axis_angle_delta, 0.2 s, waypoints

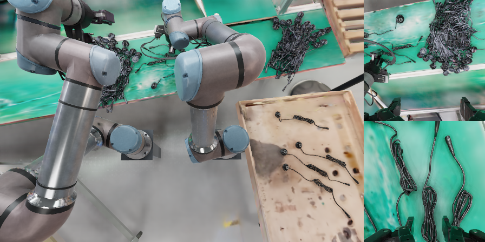R 515 38 63, 0 0 -100, 99 -16 0, 45. L 373 287 443, 53 -1 -85, -1 100 -2, 88. Camera -108 0 986, 23 -1 -97, -1 -100 0

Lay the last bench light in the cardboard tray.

right position: -4.5 -5.8 3.8; rotation: -0.11 0.00 -0.99 4.5; gripper: 4.6
